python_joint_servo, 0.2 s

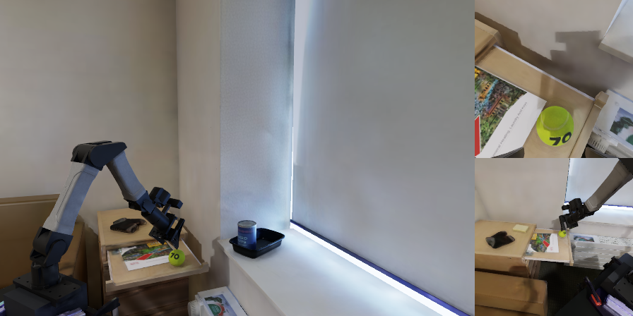R joints -5 119 59 15 0 1, 459 -40 65, 70 -7 -71, -10 -99 0, 74. Camera -462 -814 574, 88 45 -13, 46 -89 1
arm.servo_j([-0.086, 2.083, 1.023, 0.262, 0.006, 0.013])
arm.gripper.move(0.074)

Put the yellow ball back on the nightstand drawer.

arm.servo_j([-0.086, 2.063, 0.996, 0.258, 0.009, 0.013])
